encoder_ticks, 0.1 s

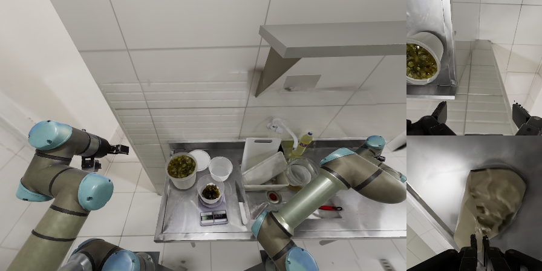R joints 31 -34 62 -155 -99 -25, 554 -1088 77, 17 -58 -80, 63 69 -37, 9. L joints 74 -126 112 -105 -82 -15, 378 396 437, 50 1 -87, -2 100 0, 88. Camera -45 7 966, 70 1 -72, -1 -100 -3
2398,1661,2755,282,919,1761,9,2884,611,3318,857,1116,1876,88

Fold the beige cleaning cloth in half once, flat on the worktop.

2404,1675,2763,258,915,1736,0,2884,611,3318,857,1116,1876,88
